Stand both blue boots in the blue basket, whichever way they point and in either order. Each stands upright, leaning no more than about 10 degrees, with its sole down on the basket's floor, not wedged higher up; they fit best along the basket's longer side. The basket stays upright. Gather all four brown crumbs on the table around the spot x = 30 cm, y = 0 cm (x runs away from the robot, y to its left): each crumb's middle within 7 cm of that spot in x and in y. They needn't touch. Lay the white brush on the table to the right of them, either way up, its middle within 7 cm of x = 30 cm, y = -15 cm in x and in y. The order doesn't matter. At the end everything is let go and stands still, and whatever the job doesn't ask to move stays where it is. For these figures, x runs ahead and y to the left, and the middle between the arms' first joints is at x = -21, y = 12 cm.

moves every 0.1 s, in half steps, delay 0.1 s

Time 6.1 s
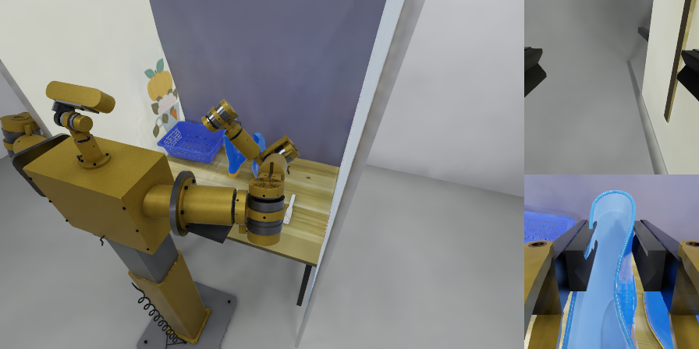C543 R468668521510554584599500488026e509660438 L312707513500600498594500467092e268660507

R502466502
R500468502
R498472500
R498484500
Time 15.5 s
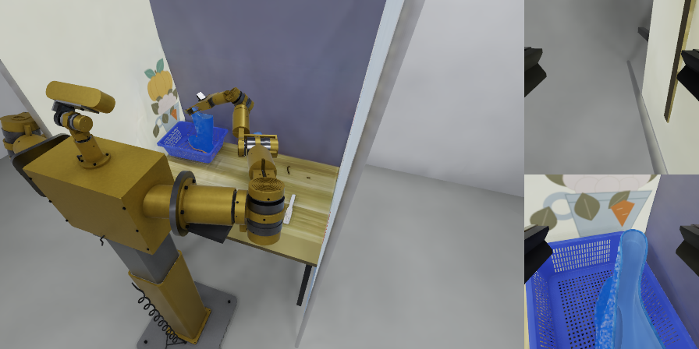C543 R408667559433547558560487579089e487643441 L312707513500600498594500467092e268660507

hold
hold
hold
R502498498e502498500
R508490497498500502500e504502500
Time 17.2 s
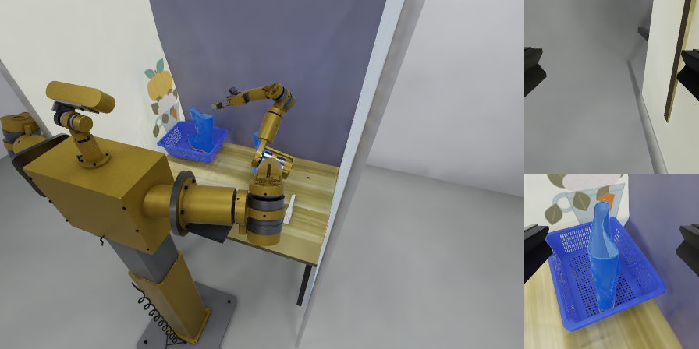C543 R452651540432545559566500575089e502658440 L312707513500600498594500467092e268660507

R619532429491518491500e537538486
R615538429491518489500e537534486
R607540429491518489500e535532484
R599544428489520491500e533530484
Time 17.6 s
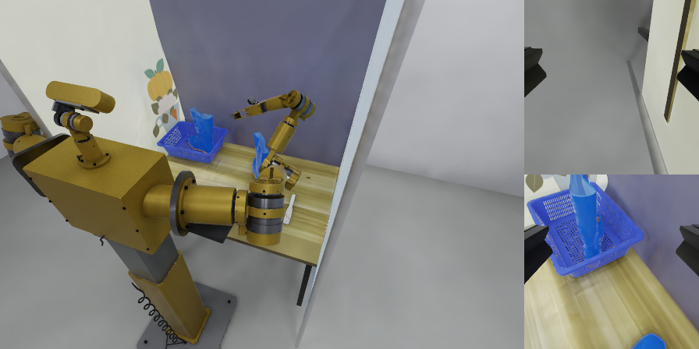C543 R476658524443553563575501567089e510666438 L312707513500600498594500467092e268660507

R586544431491520489500e529528484
R574542437491518489500e525524486
R562538444491516491500e523520487
R549530455492514494500e519516489
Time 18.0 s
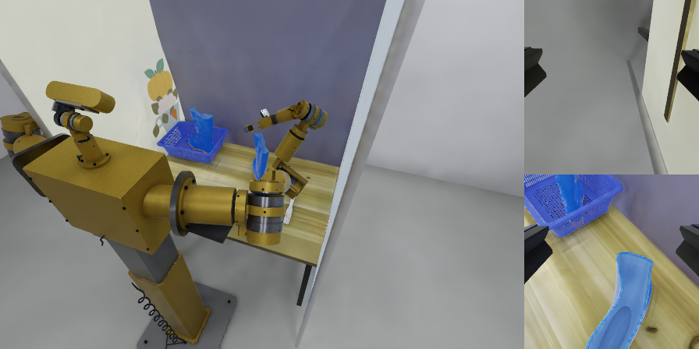C543 R493667509456562565583500556089e516671435 L312707513500600498594500467092e268660507

R536524466494510494500e513512491
R519514481496506496500e506508494
R506506494e502504498
hold
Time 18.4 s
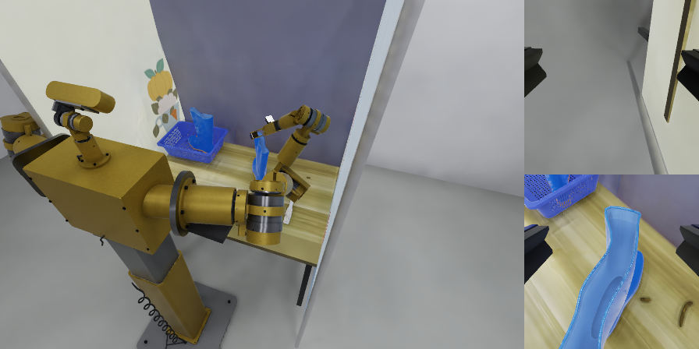C543 R499671503462565566586499550089e518673433 L312707513500600498594500467092e268660507

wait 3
R500504502e492506499
R500516506504498500500e470514498
R497534510e444522494
R494552506e428526491
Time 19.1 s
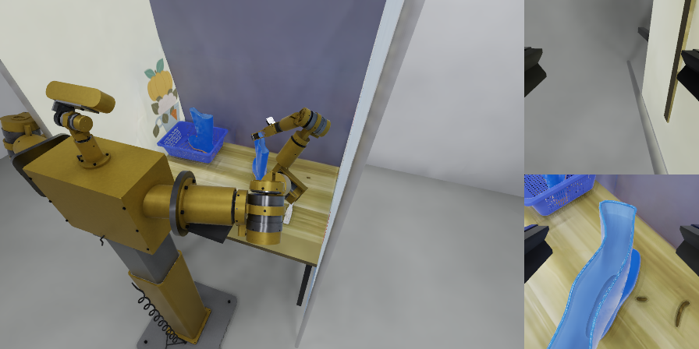C543 R501674504463565566586497551089e514674433 L312707513500600498594500467092e268660507

R490564497498498504500e425524489
R489564491496498504500e435520488
R489544491e456512491
R492518496e482504497
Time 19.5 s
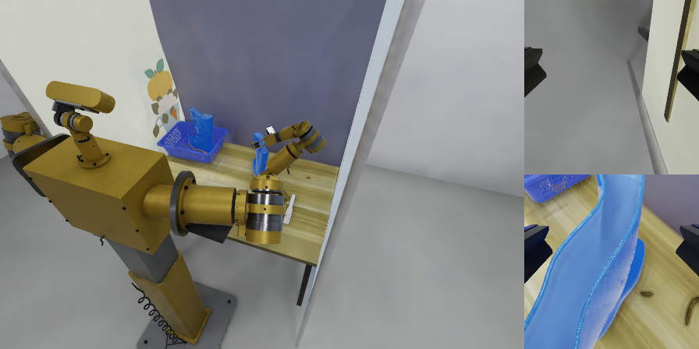C543 R500686504462566565586499551089e502679431 L312707513500600498594500467092e268660507

R496504500
hold
hold
hold
R498500500500498500460
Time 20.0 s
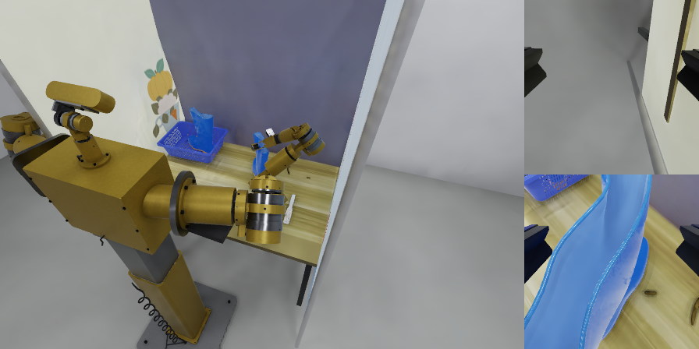C543 R500687503462566565586499551089e499679431 L312707513500600498594500467092e268660507

R500500500500498500460
R500498500500500500460
R500500500500500500460
R500500500500500500460
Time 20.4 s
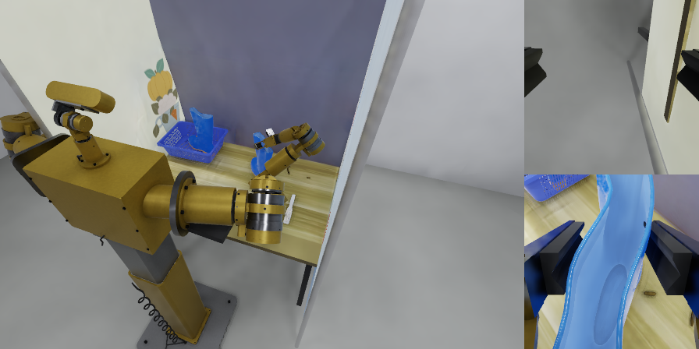C543 R500687504462565565586499552040e499679431 L312707513500600498594500467092e268660507

R500500500500500500466
R500500500500500500467
R500500500500500500467
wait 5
R500474500e511484511
R500428500e532452530
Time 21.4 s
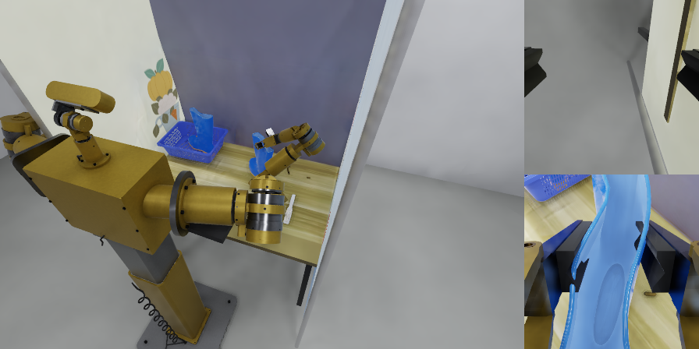C543 R499686503461566565586500552033e500678431 L312707513500600498594500467092e268660507

R504416502e538444532
R506452504e521470517
R504488502
hold
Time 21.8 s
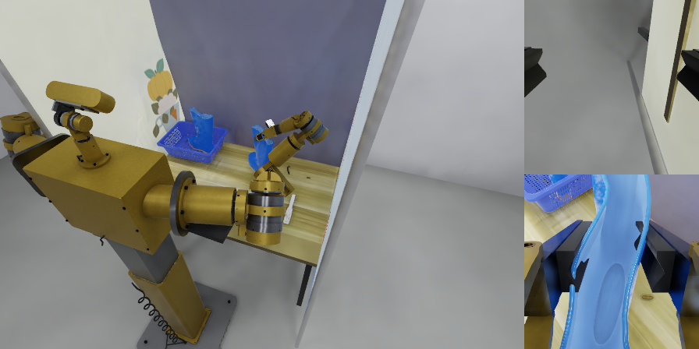C543 R499676503461566565586500552033e505671435 L312707513500600498594500467092e268660507

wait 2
R490492505502498500490e500496502
R461476516504492500490e494492504
R422458523506486498490e486484507
R388444525508480497490e481478509
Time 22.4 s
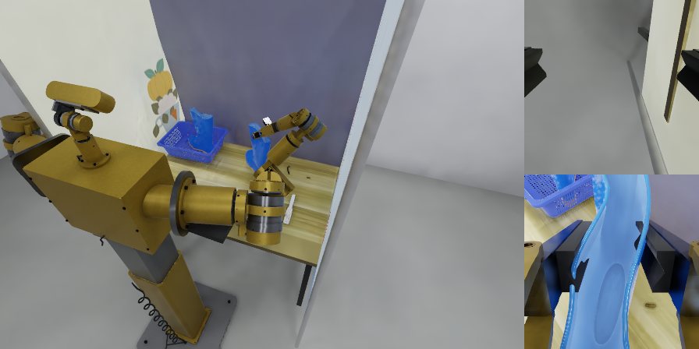C543 R494672505459565564584499555033e504670436 L312707513500600498594500467092e268660507

R363440519510474497490e477476509
R351444507508472497490e478476507
R352454493504474498490e480476507
R367466482504478498490e482480505
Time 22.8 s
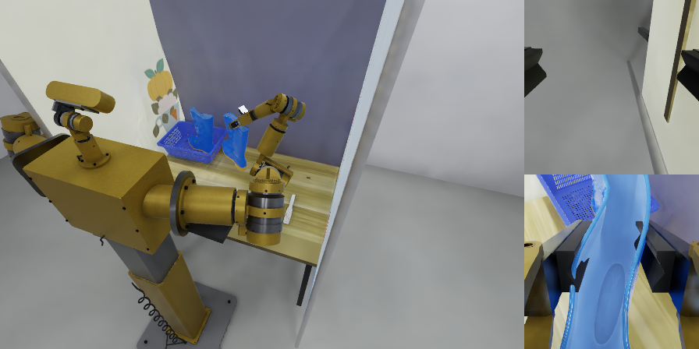C543 R464661508449562559573495568033e500666437 L312707513500600498594500467092e268660507

R395478479502482498490e486484503
R437490484500488498490e492488503
R476496493e498494502
R496498500
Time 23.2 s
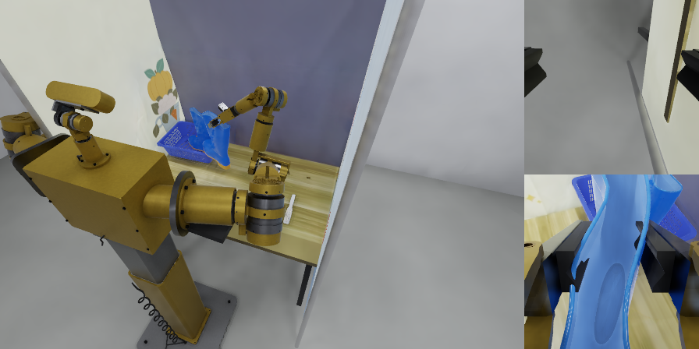C543 R446657505443562554565494576033e497663438 L312707513500600498594500467092e268660507

hold
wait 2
R498496502e498498502
R491492509502498500490e498492504
R481484517502494502490e496486506
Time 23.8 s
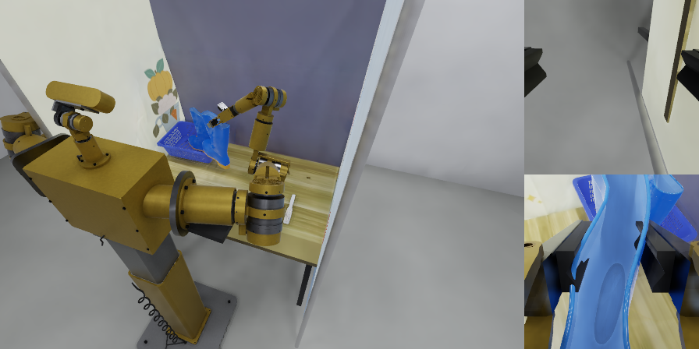C543 R445657505443562554565493576033e497663438 L312707513500600498594500467092e268660507

R470478524502490502490e494478508
R464474532502488504490e493472510
R458472537502488504490e491468509
R451472541504486504490e489462509
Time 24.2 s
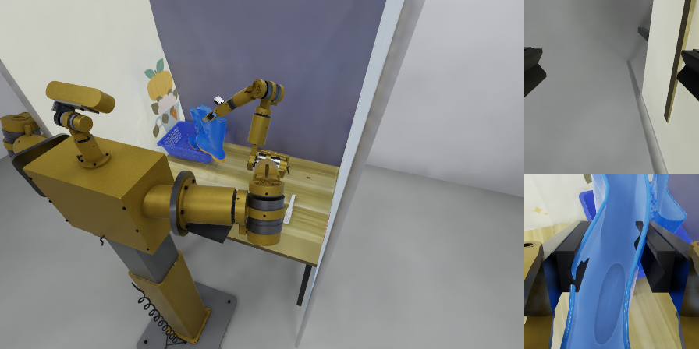C543 R439652512438559551559494580033e496658440 L312707513500600498594500467092e268660507

R445470543504486504490e489458511
R443474545502486504490e489454509
R441480544502486502490e487450509
R441486542502488500490e486450507
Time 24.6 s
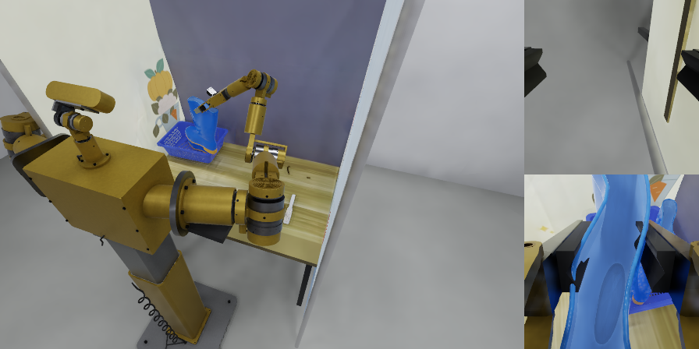C543 R427647522431557545551493586033e494649442 L312707513500600498594500467092e268660507

R441490540504488500490e486450505
R442498536502490500490e488452503
R446506533502492498490e488452503
R454510529502492496490e486452501
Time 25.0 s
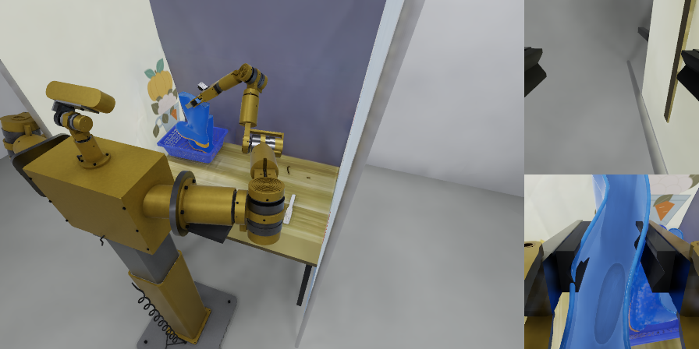C543 R415647531428556541544491589033e491639443 L312707513500600498594500467092e268660507

R458516525500494496490e488454499
R463518520502496496490e488460497
R471522514502496494490e490468497
R477522513500496494490e492468498
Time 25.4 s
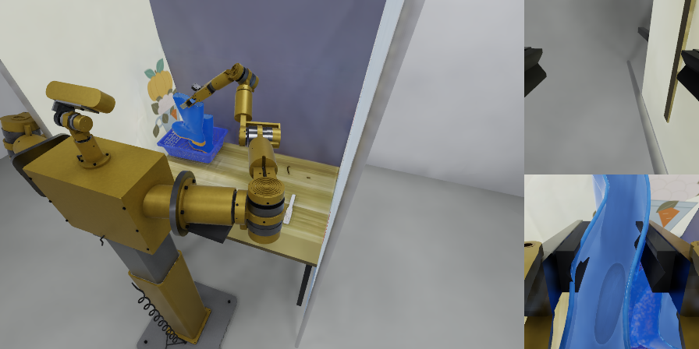C543 R407651537428557539540488591033e489631443 L312707513500600498594500467092e268660507

R481516509e492472498
R486508505502500498490e496486498
R494508502e498496500
R500506500e498494500
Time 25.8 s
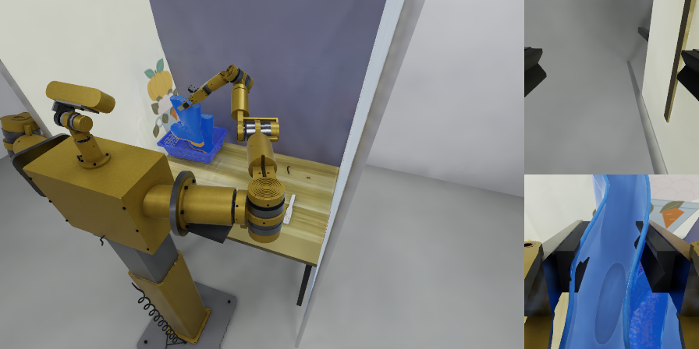C543 R403654538429559539538486591033e488626442 L312707513500600498594500467092e268660507

Re496490500
Re496488500
Re496488500
Re496488500
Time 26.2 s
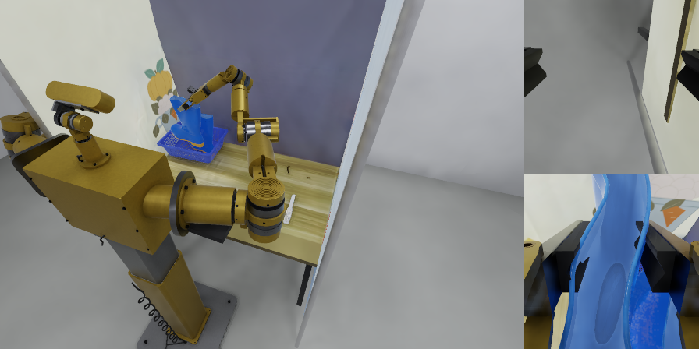C543 R403655538429559539538486591034e488627442 L312707513500600498594500467092e268660507

Re494488500
Re494488500
Re494488500
Re494488500
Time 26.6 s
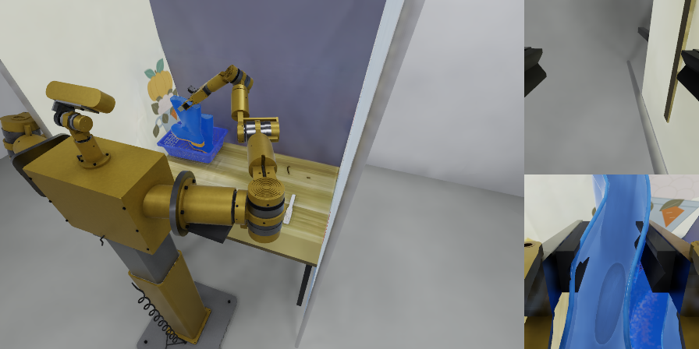C543 R404655539429559539538486591034e488627442 L312707513500600498594500467092e268660507

Re496488500
R500512502e500496500
R502524504e500506500
R504530504e500512500
R502532502e498512500
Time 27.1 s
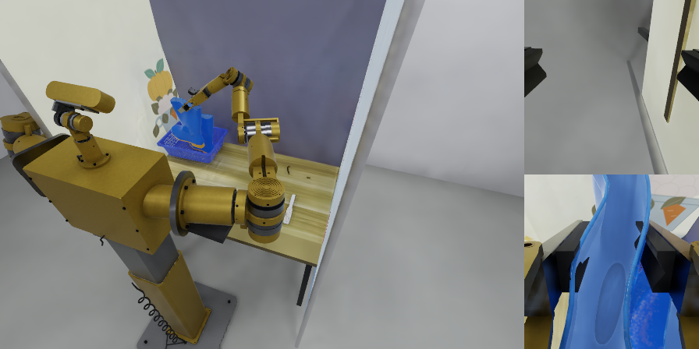C543 R403658539429559539538486591034e488629442 L312707513500600498594500467092e268660507

R502530502
R502530502e498510500
R502530502e498508500
R502530504e498506500
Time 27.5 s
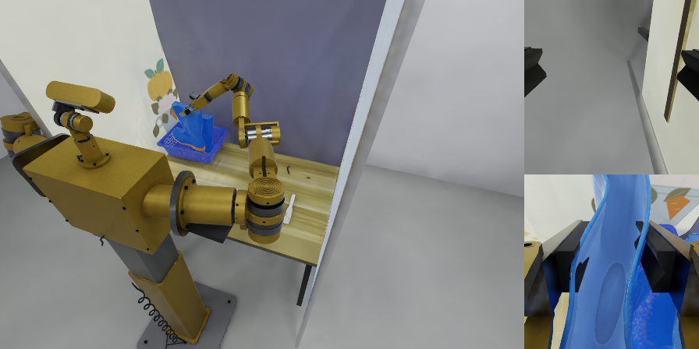C543 R404664539429559539538486591034e489633442 L312707513500600498594500467092e268660507

R502520502e496498500
R500518500498500500490e496500500
R500524502e496502500
R500528502
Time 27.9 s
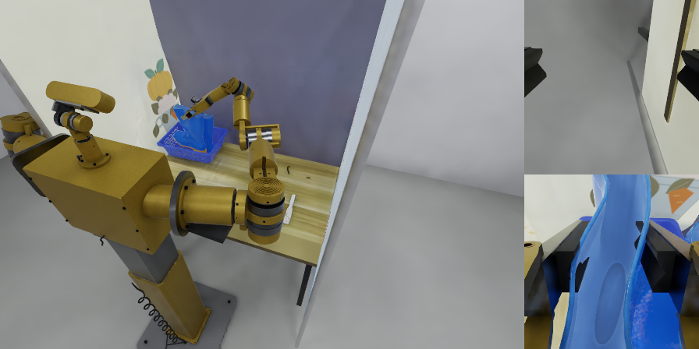C543 R404668540429559539538486591034e489636442 L312707513500600498594500467092e268660507

R502530502
R502530502
R500530502
R500530502
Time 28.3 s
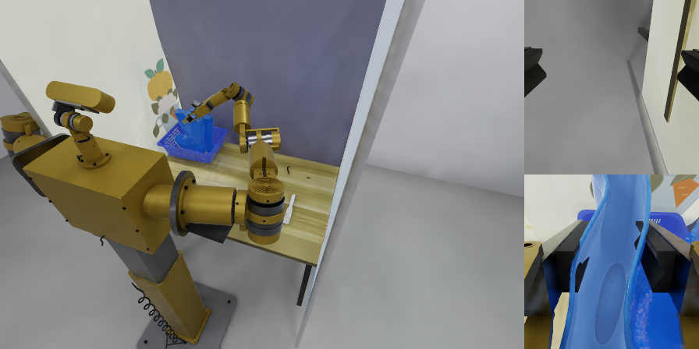C543 R404674541429559539538486591034e489639442 L312707513500600498594500467092e268660507

R502528502e500502500
R502526502e500500500
R502530502e498500500
R500530502498500500490e496500500
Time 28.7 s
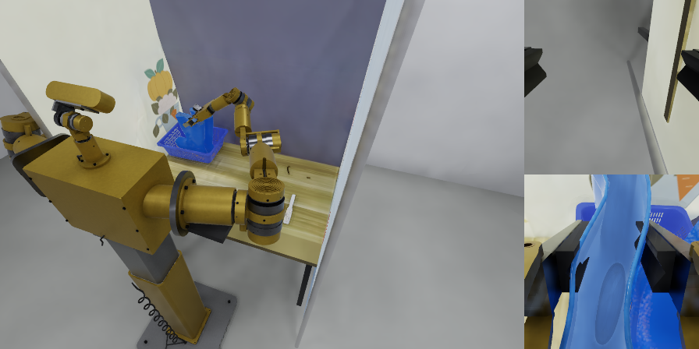C543 R404680541429559539538486591034e490642442 L312707513500600498594500467092e268660507

R502530502e494498500
R500518502
R500508500498500500540
R500500500500500500540
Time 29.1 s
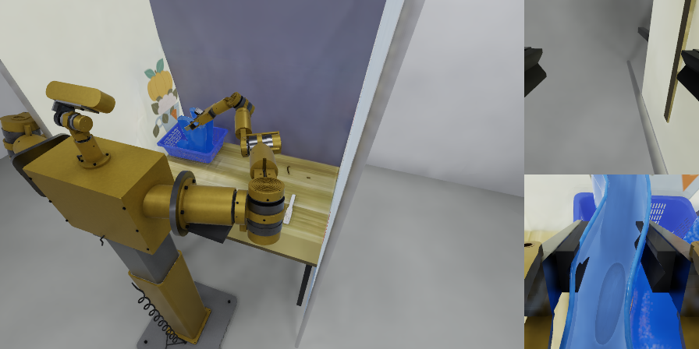C543 R405685542429560538538487591036e490643442 L312707513500600498594500467092e268660507

R500498500500500500540
R500502500500500500533
R500502500500500500518
R500502500500500500509
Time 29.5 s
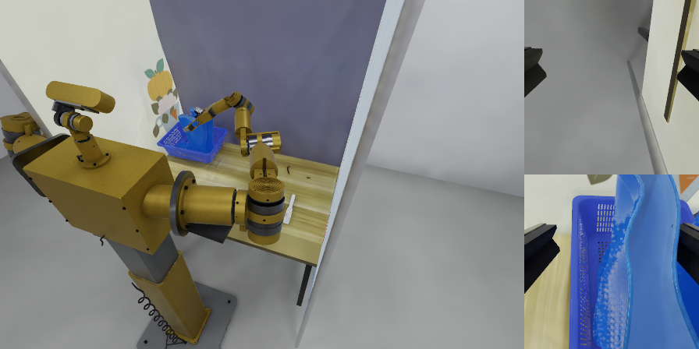C543 R405684542429559539539486591085e490642442 L312707513500600498594500467092e268660507

hold
hold
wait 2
R502488498
R504476496
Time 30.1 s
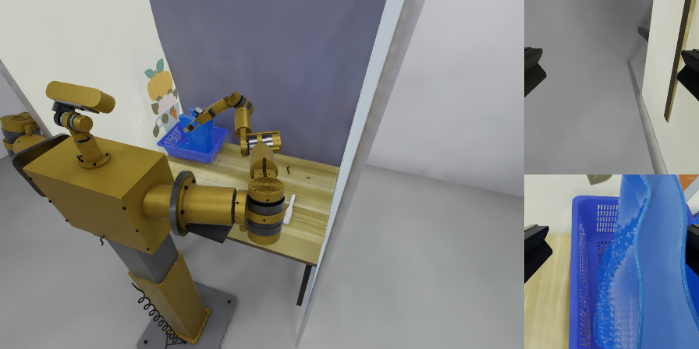C543 R404683542429559539538486591089e490642442 L312707513500600498594500467092e268660507

R506472498
R506472498
R508472499
R506472498
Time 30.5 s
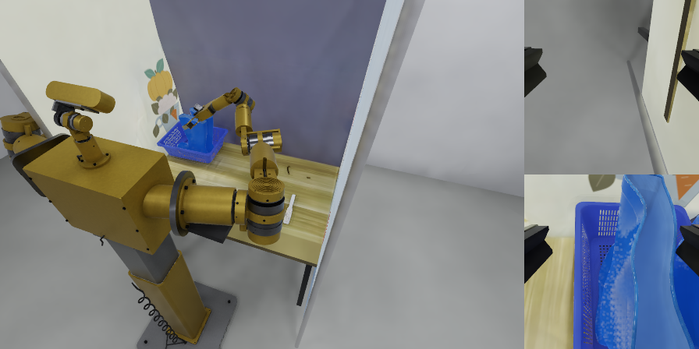C543 R405678541429559538538487591089e491641442 L312707513500600498594500467092e268660507

R506470500
R506470498
R506480500
R504492502
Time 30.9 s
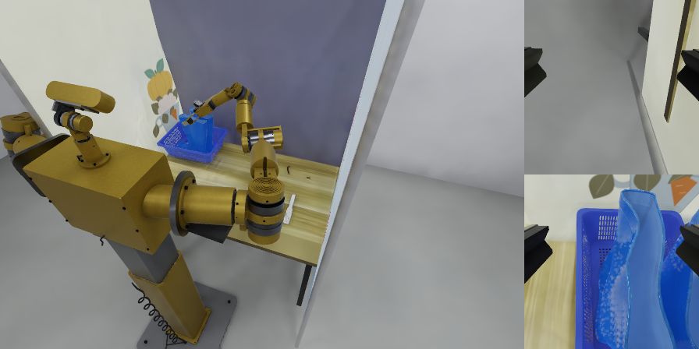C543 R406673541429559538538486591089e492638443 L312707513500600498594500467092e268660507

hold
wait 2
R502500498e498494500
R510500493496502496500e496494500
R527502490491506491500e492492499
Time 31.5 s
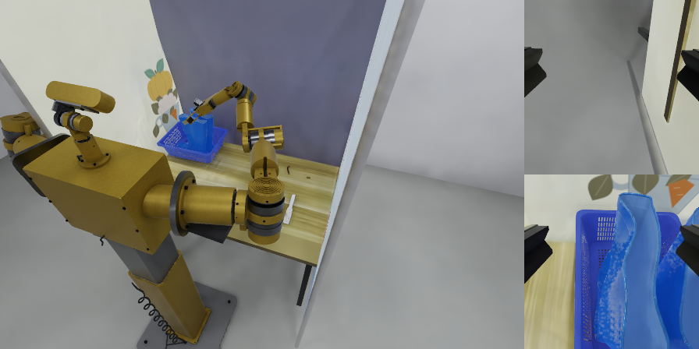C543 R407672540430560538539487591089e492638443 L312707513500600498594500467092e268660507

R541496491489512489500e490496499
R559494492487518487500e490502499
R581496493485526487500e490504499
R598500496481534489500e492506499
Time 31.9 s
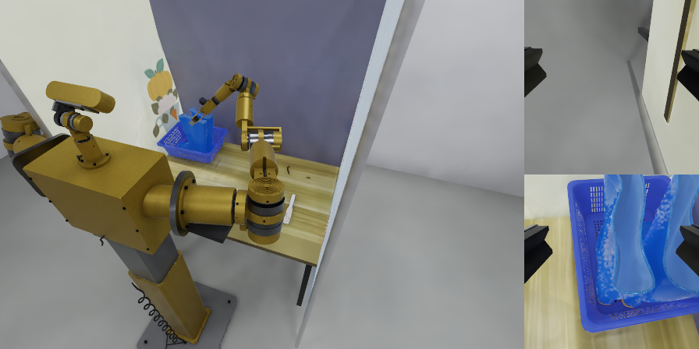C543 R420673539441570540548492587089e490637443 L312707513500600498594500467092e268660507

R612502497481540491500e490502499
R617500491478544493500e490504499
R611504487478544495500e492500499
R597502482482540497500e494504500
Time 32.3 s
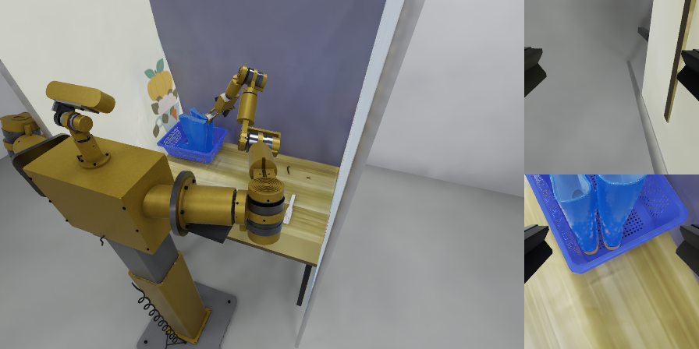C543 R445674537460581542573501568089e488637443 L312707513500600498594500467092e268660507

R573502485488532499500e496506500
R543504489492520499500e496506500
R514500495498506500500e498502500
hold
